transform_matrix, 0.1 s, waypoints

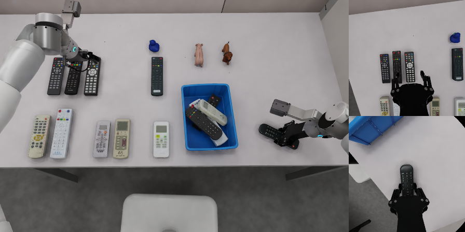R 381 -420 19, 12 23 -97, 87 -50 -1, 42. L 647 260 114, 34 0 -94, -2 -100 -1, 71. Camera 148 -5 849, 36 -5 -93, -4 -100 3
right matrix: 0.483 0.868 0.117 0.381 0.838 -0.496 0.228 -0.420 0.256 -0.012 -0.967 0.019; gripper: 0.042
left matrix: 0.941 -0.023 0.338 0.647 -0.024 -1.000 0.001 0.260 0.337 -0.009 -0.941 0.114; gripper: 0.071

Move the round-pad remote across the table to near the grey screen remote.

right matrix: 0.483 0.867 0.120 0.382 0.837 -0.497 0.227 -0.418 0.257 -0.009 -0.966 0.087; gripper: 0.000
left matrix: 0.943 -0.024 0.331 0.647 -0.027 -1.000 0.004 0.261 0.331 -0.012 -0.944 0.114; gripper: 0.072
